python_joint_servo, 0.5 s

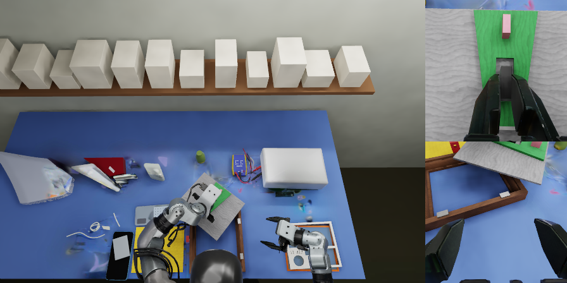R joints -6 -51 -12 -13 25 15 77, 225 -160 96, 25 83 -50, 95 -30 -1, 74. L joints -70 39 -34 -2 -112 77 58, 317 41 88, 45 -30 -84, -60 -80 -3, 10. Camera 49 15 1095, 46 2 -89, 4 -100 -1
right.servo_j([-0.104, -0.894, -0.217, -0.231, 0.438, 0.258, 1.340])
right.gripper.move(0.074)
left.servo_j([-1.224, 0.686, -0.599, -0.027, -1.956, 1.341, 1.008])
left.gripper.move(0.010)

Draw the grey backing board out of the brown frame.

right.gripper.move(0.075)
left.servo_j([-1.228, 0.679, -0.568, -0.016, -1.955, 1.370, 1.031])
left.gripper.move(0.000)
